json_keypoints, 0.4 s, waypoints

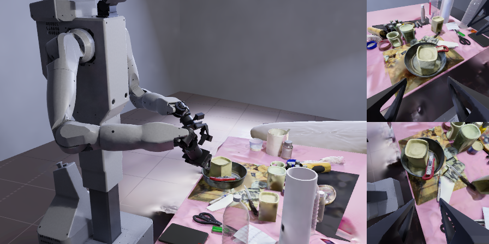R 635 -178 164, 18 56 -81, 95 -31 -1, 55. L 539 79 161, 73 -37 -58, -45 -89 1, 89. Base. Camera 1107 -1565 895, -35 87 -34, 93 38 0
{"right": {"points": [613.9, -245.4, 260.8, 599.8, -166.4, 164.1, 670.7, -189.6, 163.5]}, "left": {"points": [451.9, 123.2, 230.9, 514.7, 29.9, 162.0, 563.6, 127.8, 160.9]}, "base": [0.0, 0.0, 0.000]}

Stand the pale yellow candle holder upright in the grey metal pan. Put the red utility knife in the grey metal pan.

{"right": {"points": [613.8, -245.5, 260.5, 599.3, -166.3, 163.9, 670.9, -189.8, 163.3]}, "left": {"points": [452.4, 123.2, 232.0, 515.3, 29.6, 163.4, 564.4, 128.0, 162.3]}}
